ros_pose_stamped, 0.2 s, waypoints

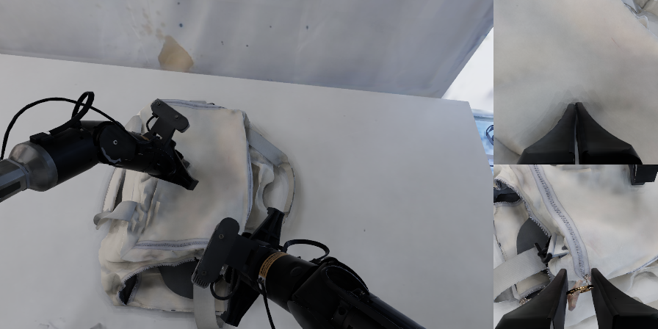R 224 13 151, 37 52 -77, 93 -28 26, 23. L 392 148 120, 43 -26 -86, -53 -85 0, 0. Camera 83 -32 640, 53 8 -84, 15 -99 0
right_pose: {position: {x: 0.2237, y: 0.0125, z: 0.1513}, orientation: {x: -0.729, y: -0.595, z: -0.326, w: 0.090}}
right_gripper: {position: 0.0228}
left_pose: {position: {x: 0.3920, y: 0.1478, z: 0.1197}, orientation: {x: 0.928, y: -0.266, z: 0.251, w: 0.070}}
left_gripper: {position: 0.0000}

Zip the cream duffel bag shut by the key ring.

right_pose: {position: {x: 0.2194, y: 0.0438, z: 0.1694}, orientation: {x: -0.669, y: -0.660, z: -0.332, w: 0.076}}
right_gripper: {position: 0.0000}
left_pose: {position: {x: 0.3873, y: 0.1508, z: 0.1099}, orientation: {x: 0.933, y: -0.266, z: 0.233, w: 0.070}}
